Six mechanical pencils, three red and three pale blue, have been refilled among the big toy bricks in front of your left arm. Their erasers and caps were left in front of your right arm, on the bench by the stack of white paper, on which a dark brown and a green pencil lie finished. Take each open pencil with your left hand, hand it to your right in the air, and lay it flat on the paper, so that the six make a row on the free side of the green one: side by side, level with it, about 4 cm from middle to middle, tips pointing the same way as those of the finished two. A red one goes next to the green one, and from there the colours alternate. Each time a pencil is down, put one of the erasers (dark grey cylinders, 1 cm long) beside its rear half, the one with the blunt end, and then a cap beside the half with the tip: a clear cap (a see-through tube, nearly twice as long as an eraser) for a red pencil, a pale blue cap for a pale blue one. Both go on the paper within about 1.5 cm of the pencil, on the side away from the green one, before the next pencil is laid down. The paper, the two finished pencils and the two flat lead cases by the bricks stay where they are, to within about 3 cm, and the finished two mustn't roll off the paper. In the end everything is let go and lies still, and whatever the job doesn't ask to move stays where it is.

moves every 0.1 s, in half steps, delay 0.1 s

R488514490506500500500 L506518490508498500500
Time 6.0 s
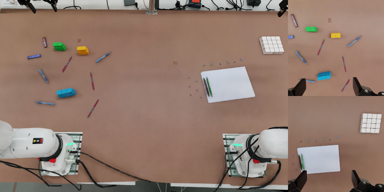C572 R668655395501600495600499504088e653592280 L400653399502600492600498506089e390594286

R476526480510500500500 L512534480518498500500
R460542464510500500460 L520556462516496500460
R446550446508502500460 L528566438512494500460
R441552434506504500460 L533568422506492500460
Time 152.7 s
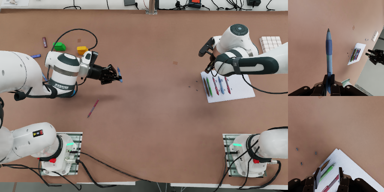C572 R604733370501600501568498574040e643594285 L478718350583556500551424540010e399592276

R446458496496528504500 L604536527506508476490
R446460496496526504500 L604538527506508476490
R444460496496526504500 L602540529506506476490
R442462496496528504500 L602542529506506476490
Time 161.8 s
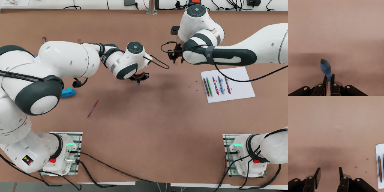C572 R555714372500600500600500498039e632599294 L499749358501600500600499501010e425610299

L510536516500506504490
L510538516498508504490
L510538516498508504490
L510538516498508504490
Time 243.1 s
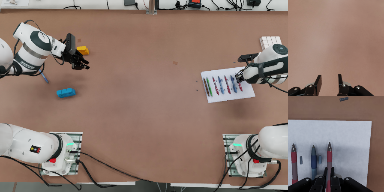C572 R660757360500600500599500513009e655597294 L427723371559581496522480405036e390593282

R512504492 L484480500506498502500
R510504492 L486482498
R506504492 L490486498
R502502492 L494492498
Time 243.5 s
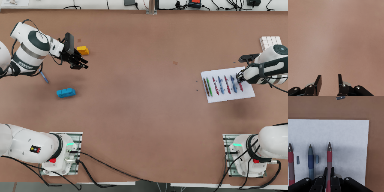C572 R662757360500600500599500512009e656597294 L425721371559581498522482404036e389592280

R500502492
R500502492
R500502494 L502506502
R500500496 L502506504
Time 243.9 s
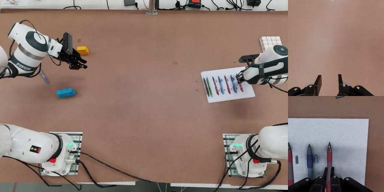C572 R662758360500600500599500512009e656597294 L425720371559581499522483404036e388592278

L502506504
L502506504
L502506504
L502506504
L502506504
L502506504
L502504504
L502504504
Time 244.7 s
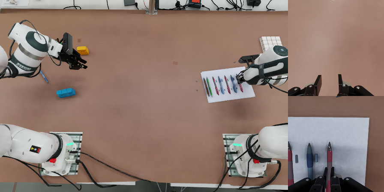C572 R662758359500600500599500512009e656597294 L425720371559581499523483404036e388592278

L502502504
L502500506
L504498506
L504498504
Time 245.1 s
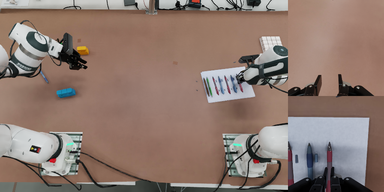C572 R662758359500600500599500512009e656597294 L424721371558581499523482404036e388592278

L504498502
hold
hold
hold
